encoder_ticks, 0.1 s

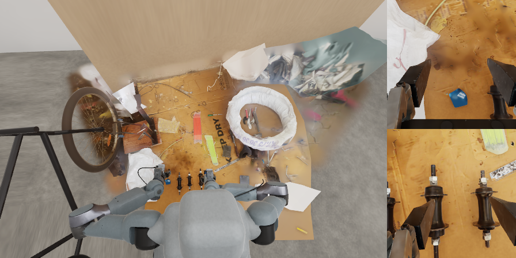R joints -40 54 -58 109 89 -2 73, 279 -73 117, 40 -1 -91, 0 -100 1, 64. L joints 52 -22 36 -122 -82 10 -49, 328 238 192, 52 -4 -85, -9 -100 0, 64. Camera 72 37 1518, 39 -1 -92, -4 -100 0
1596,2664,1392,3290,3058,2029,2875,64,2641,1795,2459,663,1116,2166,1489,64

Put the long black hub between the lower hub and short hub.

1628,2579,1433,3354,3141,1974,2853,64,2641,1795,2459,663,1116,2166,1489,64
